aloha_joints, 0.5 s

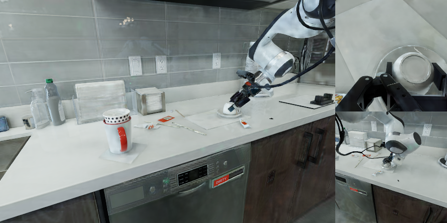R joints -28 44 -4 -82 54 111 59, 692 -213 45, 33 64 -69, 88 -47 -3, 59. Camera 41 398 310, 88 -36 -31, -39 -92 -4
[-0.486, 0.768, -0.062, -1.426, 0.946, 1.932, 1.036, 0.67]

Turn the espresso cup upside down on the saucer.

[-0.493, 0.804, -0.048, -1.399, 0.972, 1.950, 1.007, 0.96]
